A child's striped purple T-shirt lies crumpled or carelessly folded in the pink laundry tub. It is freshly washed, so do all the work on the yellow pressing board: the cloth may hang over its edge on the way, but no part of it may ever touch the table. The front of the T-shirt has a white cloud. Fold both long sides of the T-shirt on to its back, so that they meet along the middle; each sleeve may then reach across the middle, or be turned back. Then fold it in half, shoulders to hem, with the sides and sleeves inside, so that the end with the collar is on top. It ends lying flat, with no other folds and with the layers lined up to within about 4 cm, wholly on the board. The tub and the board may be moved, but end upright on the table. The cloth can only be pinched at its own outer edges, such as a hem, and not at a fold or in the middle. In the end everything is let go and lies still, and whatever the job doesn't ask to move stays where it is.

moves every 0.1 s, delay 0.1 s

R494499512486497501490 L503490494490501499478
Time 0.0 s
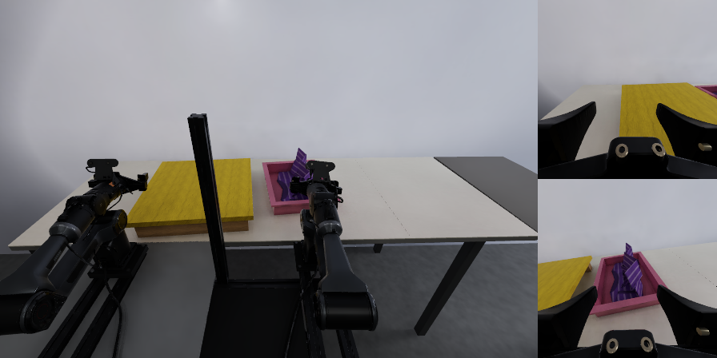C531 R536610429499529596599511498100 L381603428492518598599508506100

R487498523471494501490 L507480488480503498478
R478491541465492501480 L509471483479504497469
R472487554465491501484 L510469481482504497478
R469491561469493501476 L509471481488504498469
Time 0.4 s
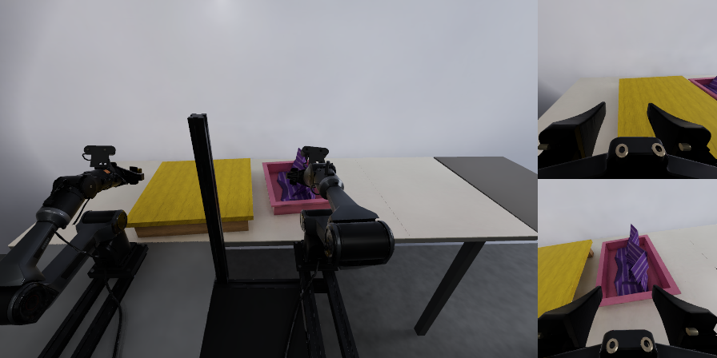C531 R529609439490562578599513502077 L384594423497537593600507501059

R469493564473494499483 L510471481492505498478
R470498565478497500476 L514463478496508497484
R472503566480499500483 L516455474498511496493
R478511567482501499480 L518447470501514495500
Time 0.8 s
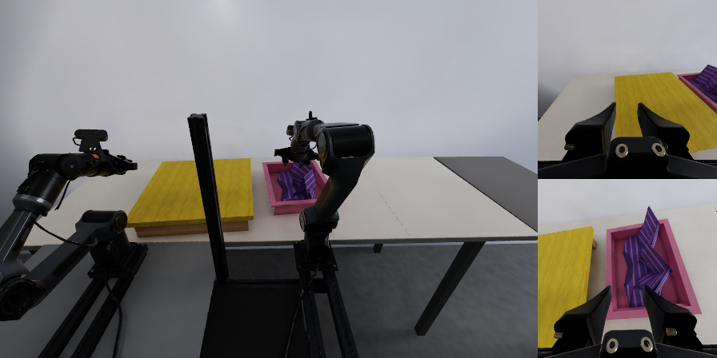C531 R521608459487580558599514503049 L387584417504542591600505494034

R481515568484502499487 L518443468502516494500
R485519567486503499493 L511462479501511496500
R486521567487504499500 L505482490499505498500
R489527565489505499500 L501497498
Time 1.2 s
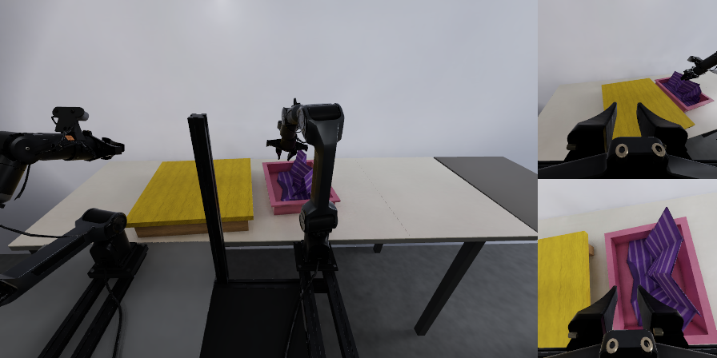C531 R514614486489590542599513498032 L392568407521538590597501477032

R492532562489505499500
R498544554488506498500 L500498501
R503552546487507497500 L500498502
R510560538486508497500 L500498501
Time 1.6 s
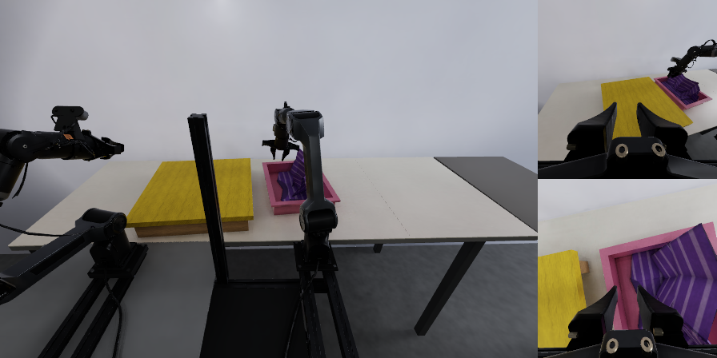C531 R510629506491595530599512491032 L392568407521540589597500477032

R515564532486509497500
R514543519491506498500
R511520508495504498500
R507501502
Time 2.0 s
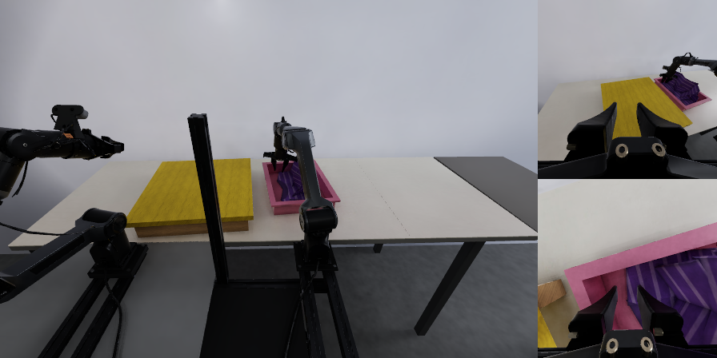C531 R512647513494598518598509482032 L392568407521540590597500478032

R506494503
R506496502
R505496501
R505498501
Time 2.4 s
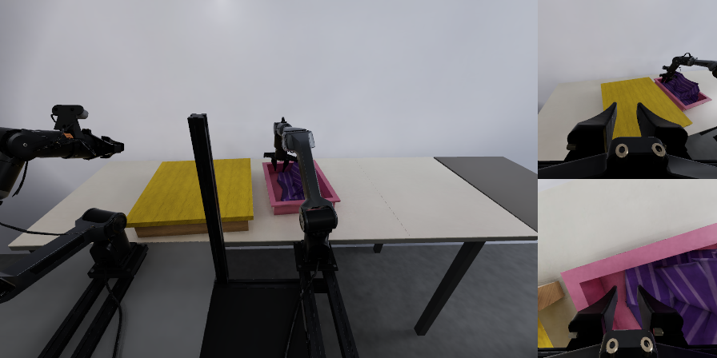C531 R513646513495598518598508482032 L392568407521540590597500478032

R504498501
R503499501
R501500500
hold
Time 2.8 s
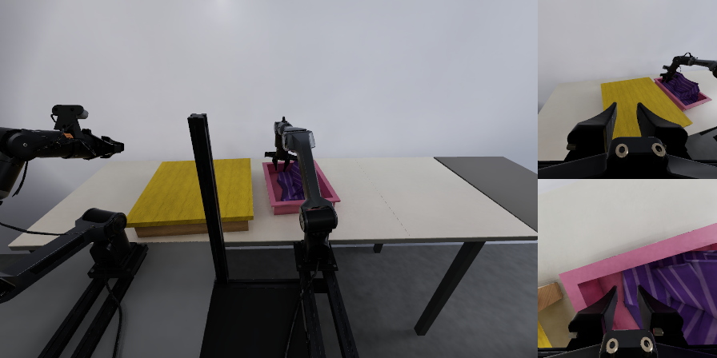C531 R514645513496598518598508482032 L392568407521540589597500478032

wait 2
R499503501
R499506501
R499506502
R498508503
R498509504
R498508504
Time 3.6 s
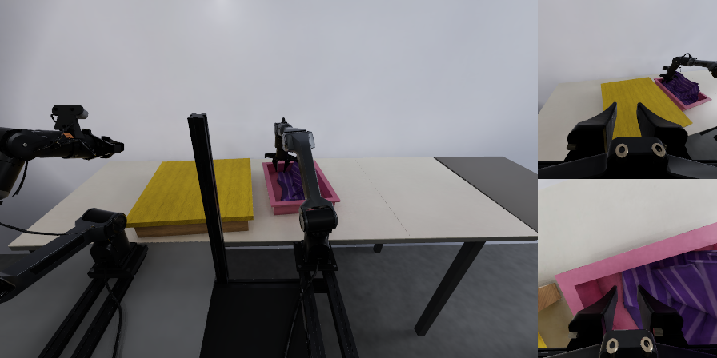C531 R514647513496598517598507481032 L392568407521540589597500478032

R498508504
R497508505
R497507505
R497508505
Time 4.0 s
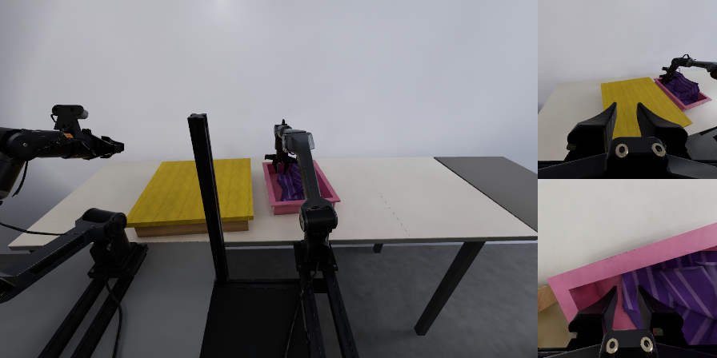C531 R514650514496598517598507481032 L392568407521540589597500478032

R497508505
R497507505502499500500
R497508504
R497509503
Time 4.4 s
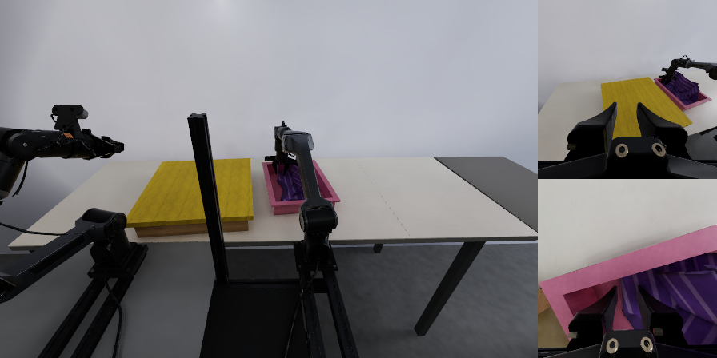C531 R514651514496598517598507481032 L392568407521540589597500478032

R497509502
R497512500
R497513499
R497512499
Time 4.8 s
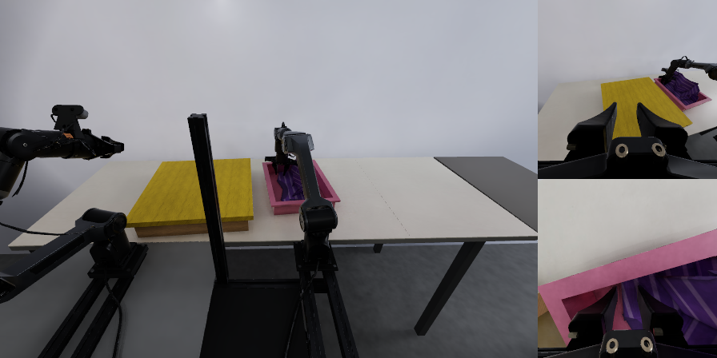C531 R514653515496598519598508481032 L392568407521540589597500478032

R497513499
R500500500
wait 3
R500502500
R499500499
R497497498
R498497498499500500467
R498498498499500500467
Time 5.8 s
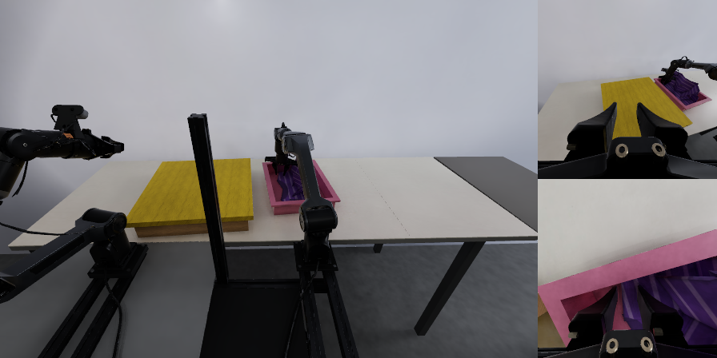C531 R514652516496598519598508482018 L392568407521540589597500478032

R498499498499500500482
R498499499500500500488
R498499499500500500488
R498499499500500500488
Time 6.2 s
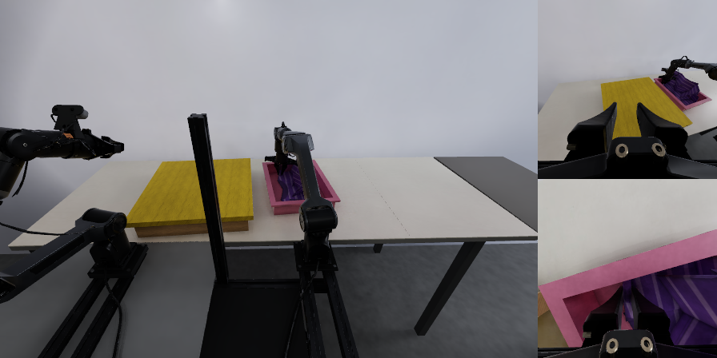C531 R514652515496598519598508481012 L392568407521540589597500478032

R498500499
hold
hold
hold
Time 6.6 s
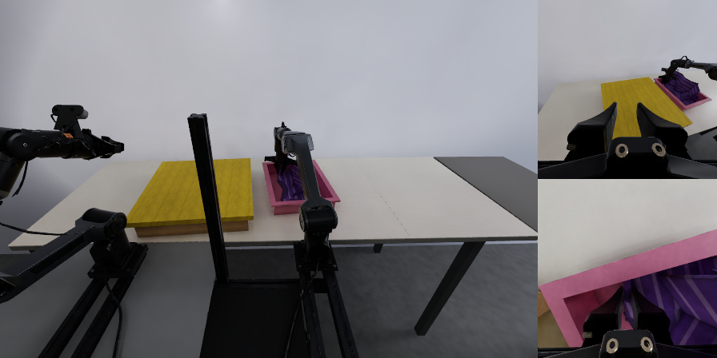C531 R514652515496598519598507482012 L392568407521540589597500478032

hold
hold
hold
hold
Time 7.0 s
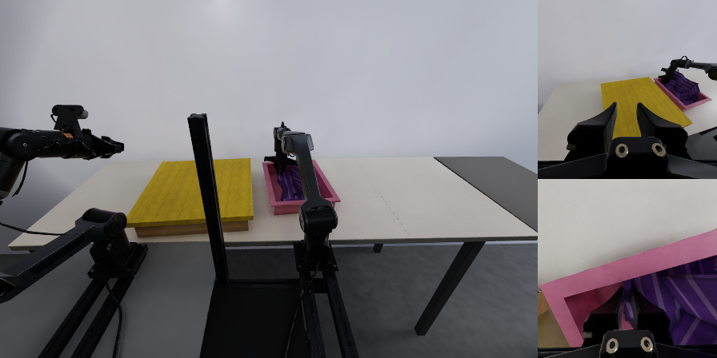C531 R513652515496598518598507482012 L392568407521540589597500478032

hold
R506472493505507503490
R511444486510514506490
R515423484516519510490
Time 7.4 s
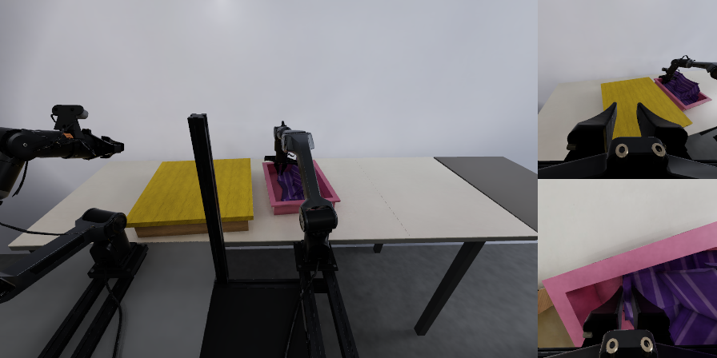C531 R514646512496598521597509477012 L392568407521540589597500478032

R517415486519522512490
R517416485521522513490
R515419484522521514490
R514418485525520516490
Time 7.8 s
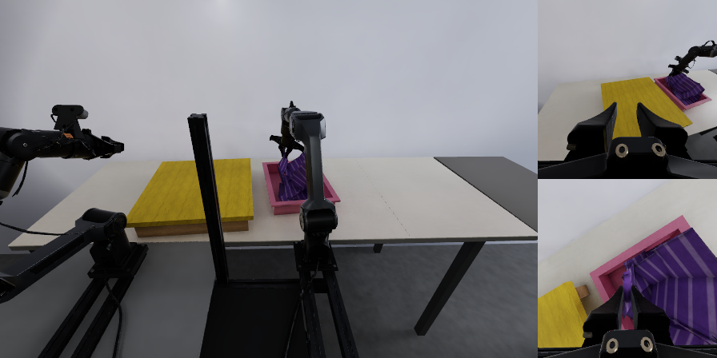C531 R520617506493590543587527459012 L392568407521540589597500478032

R514417486527519516490
R512415487528517517490
R510414487529516517490
R506412488530513517490
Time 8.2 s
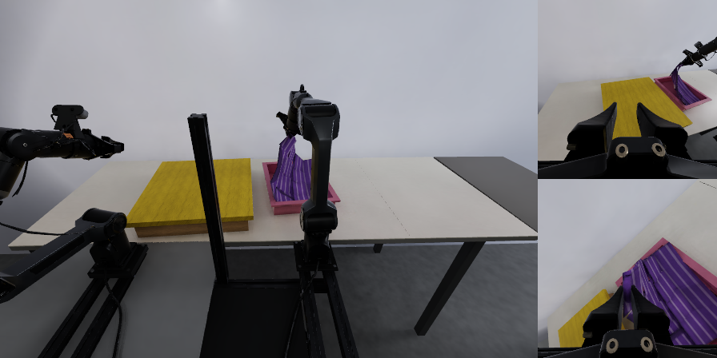C531 R523589501491571569572553455012 L392568407521540589597500478032

R503412488530510516490
R501411488530507515490
R500410488530506515490
R499409488530504513490
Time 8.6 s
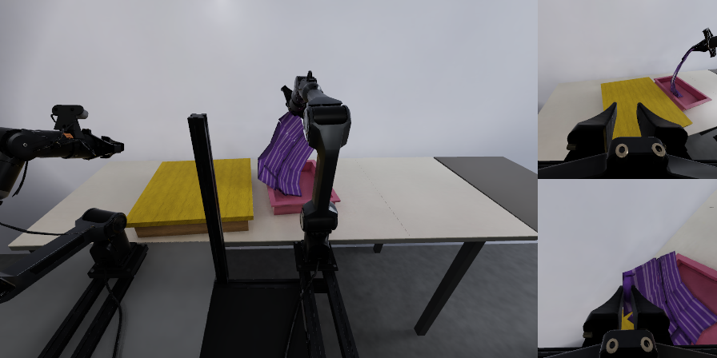C531 R523564497490548587560573467011 L392568407521540589597500478032

R498407488531503512490
R497404487531501511490
R497401485532500510490
R497401484531499508490
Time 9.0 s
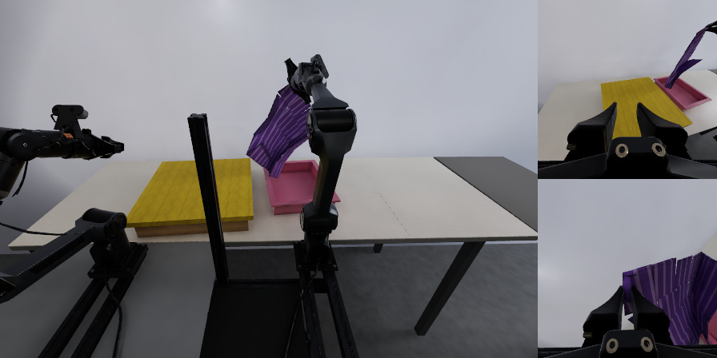C531 R523533494489515598548587492012 L392568407521540589597500478032

R496401482531499508490
R489407471529496508490
R483413461527494508490
R473432446522489507490
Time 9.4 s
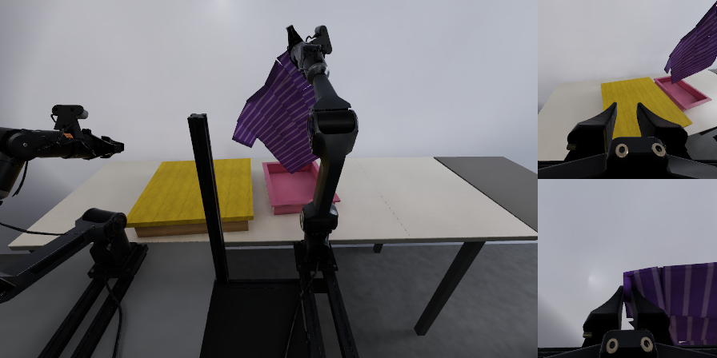C531 R520505487486485598540589519012 L392568407521540589597500478032

R466449435517486507490
R462467429512483506490
R461481430509481506490
R464489435507480504490
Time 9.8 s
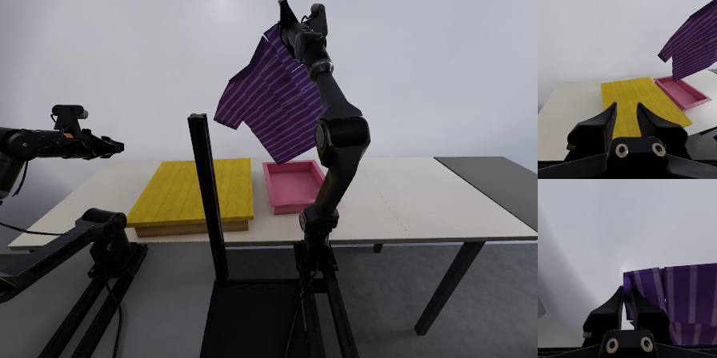C531 R506492465469470590529588538012 L392568407521540589597500478032

R465492438506479504490
R467492442506479504490
R468492445505479504490
R472492451505480504490
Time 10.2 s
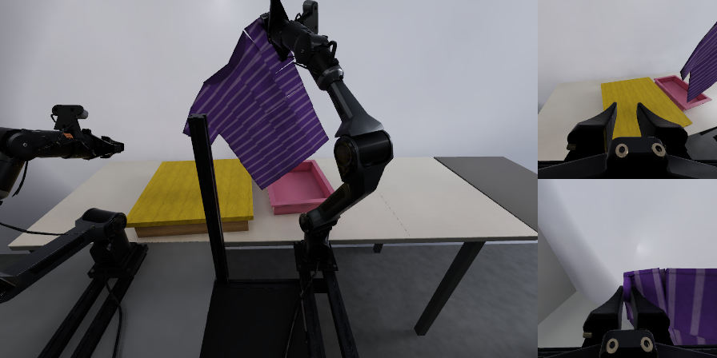C531 R495491447451466580517587547012 L392568407521540589597500478032

R475493455505481504490
R479494461505483504490
R481494464505484503490
R484493469504487503490
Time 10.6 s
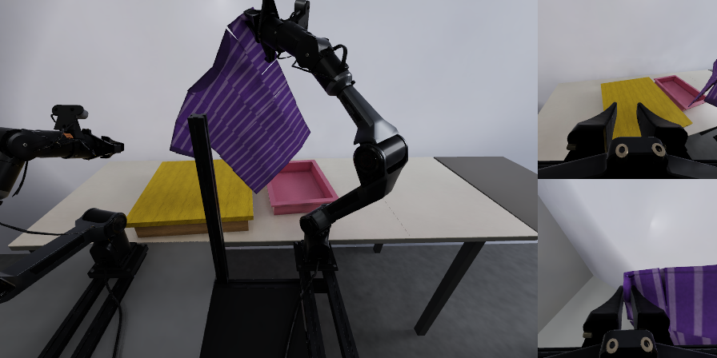C531 R485490432435462566503586552012 L392568407521540589597500478032

R486493473504488503490
R489494477503490504490
R491494480504491503490
R492494481504492503490
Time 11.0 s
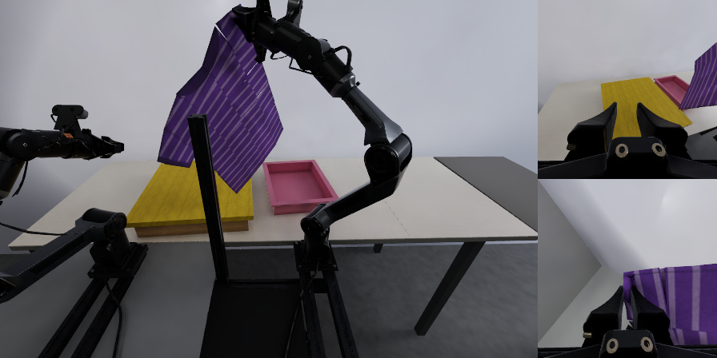C531 R479489422426460554493585553012 L392568407521540589597500478032

R492494481504492503490
R495495487503495503490
R499495494503498502490
R502495498502500502490
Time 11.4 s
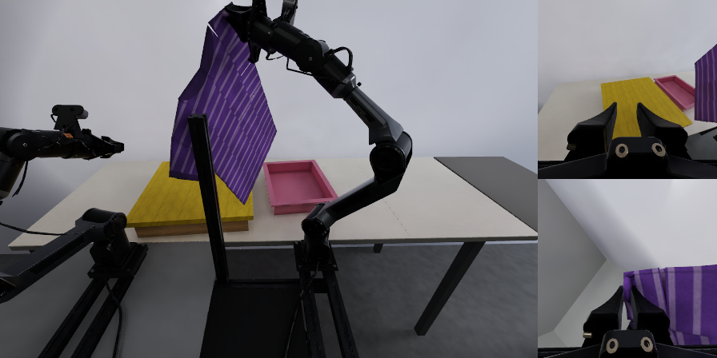C531 R476489417422459548489584553012 L392568407521540589597500478032

R502495499502501502490
R502495499502501502490
R502495499502501502490
R502496499
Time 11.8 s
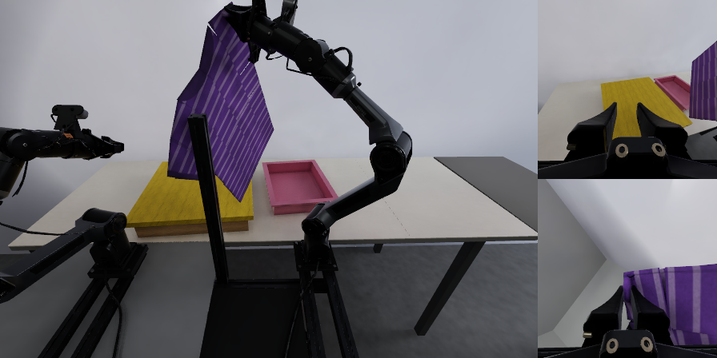C531 R476489417423459548489584554012 L392568407521540589597500478032

R502497499
hold
hold
hold
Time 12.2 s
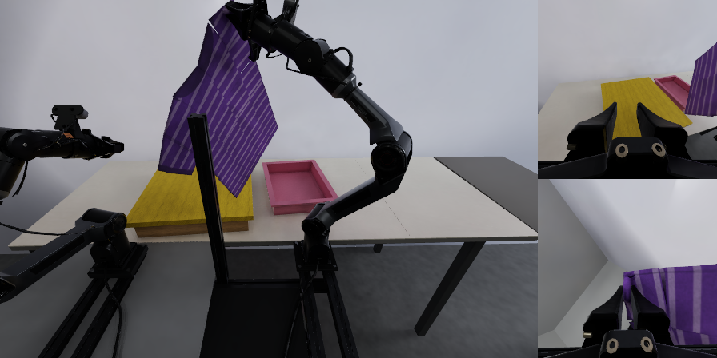C531 R477488417423457548488583555012 L392568407521540589597500478032

hold
hold
hold
hold
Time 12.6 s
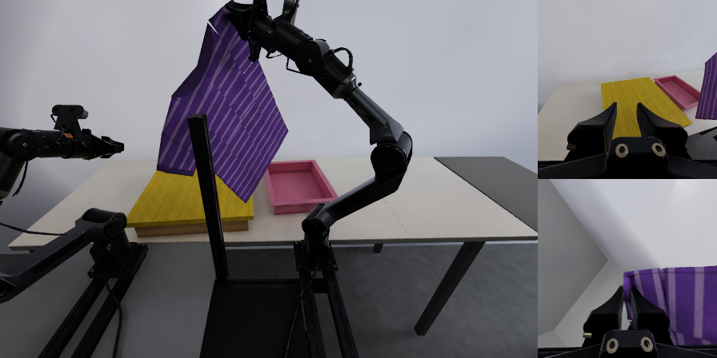C531 R477488417423457548488583555012 L392568407521540589597500478032

hold
hold
hold
hold
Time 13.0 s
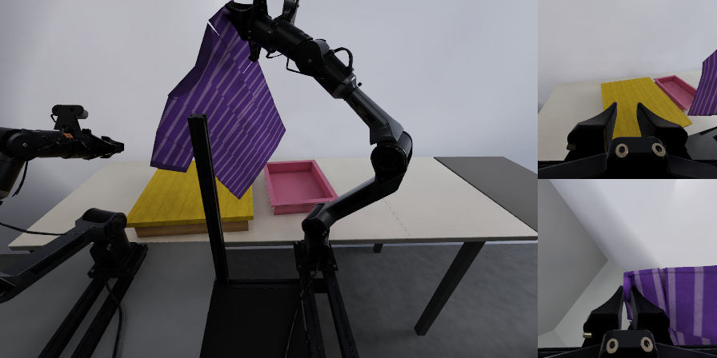C531 R477488417423457548488583555012 L392568407521540589597500478032

hold
hold
hold
hold
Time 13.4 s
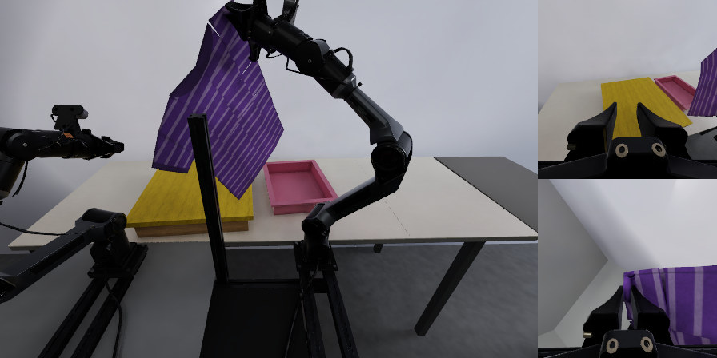C531 R477488417423457548488583555012 L392568407521540589597500478032

hold
hold
hold
hold
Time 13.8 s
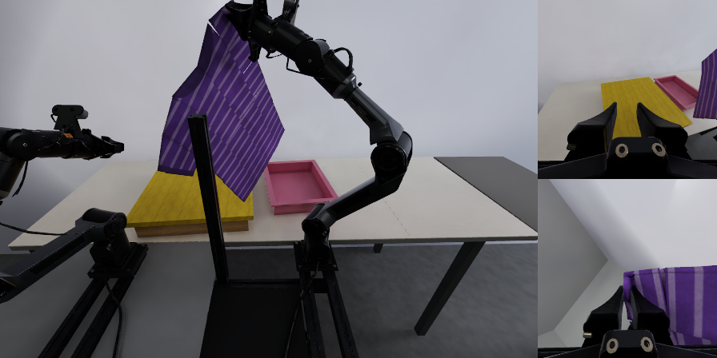C531 R477488417423457548488583555012 L392568407521540589597500478032

hold
hold
hold
hold
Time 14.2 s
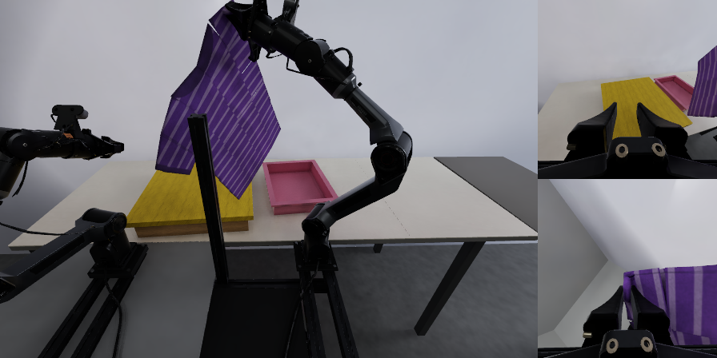C531 R477488417423457548488583555012 L392568407521540589597500478032

hold
hold
hold
hold
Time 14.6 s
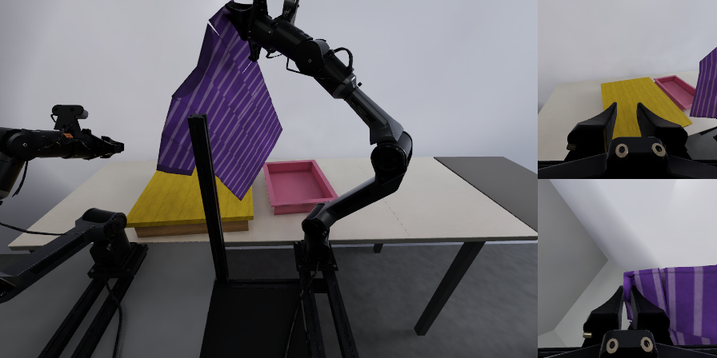C531 R477488417423457548488583555012 L392568407521540589597500478032

hold
hold
hold
hold
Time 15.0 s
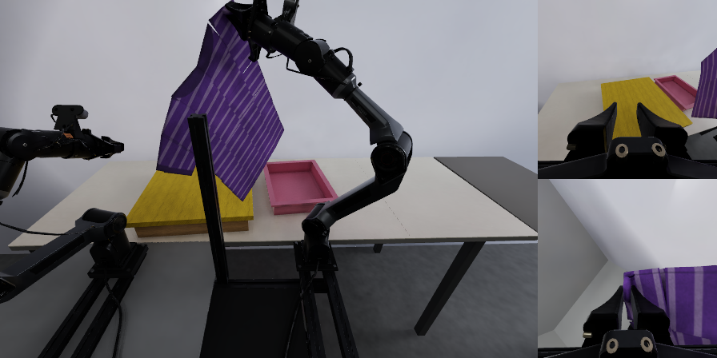C531 R477488417423457548488583555012 L392568407521540589597500478032

hold
hold
hold
hold
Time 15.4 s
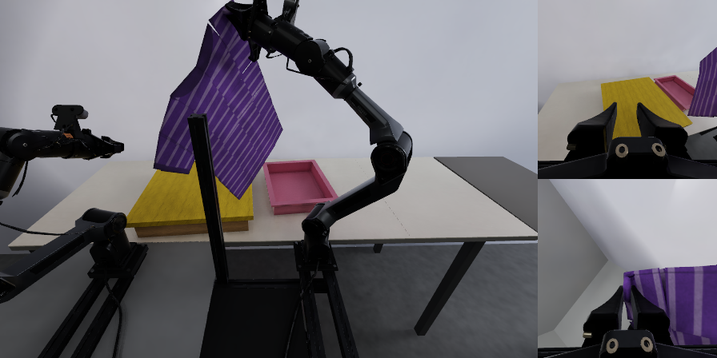C531 R477488417423457548488583555012 L392568407521540589597500478032

hold
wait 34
R500510502499501498490
R502521504498502496490
R502528506497503495490
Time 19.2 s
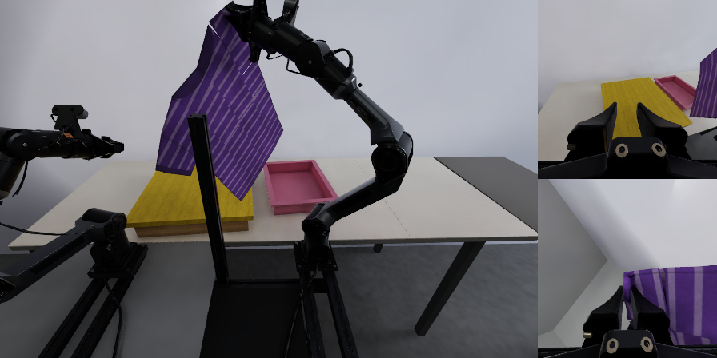C531 R477490417423458548489583554012 L392568407521540589597500478032

R502530506497503494490
R500529509497503494490
R497528511497503494490
R490525513497503494490
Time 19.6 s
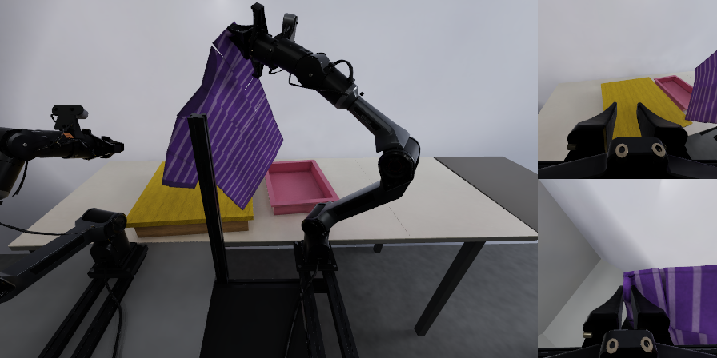C531 R477501419421466552497586552012 L392568407521540589597500478032

R485522515497502494490
R481516516496501495490
R477514518497500495490
R473515521496500495490
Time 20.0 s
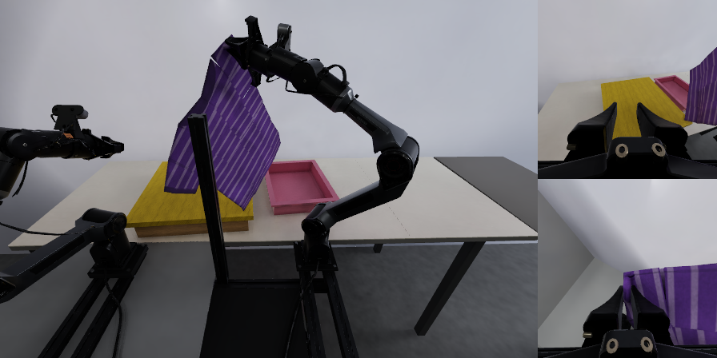C531 R472507423420473554503587548012 L392568407521540589597500478032

R473512520497500496490
R474508520497500497490
R474506520497500497490
R474507520497500497490
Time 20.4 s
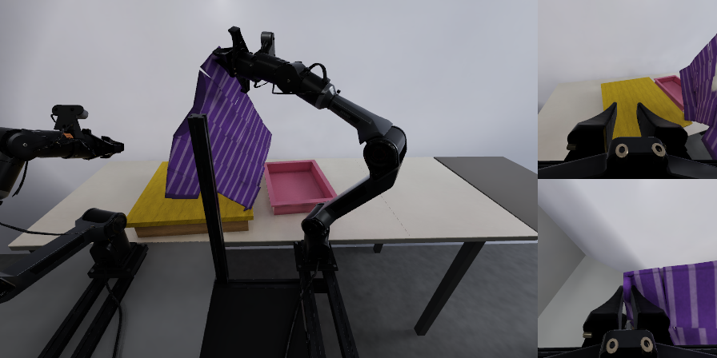C531 R462513430418481554508589544012 L392568407521540589597500478032

R473509521497500497490
R474510520497500496490
R474512519496500496490
R474515518496500496490
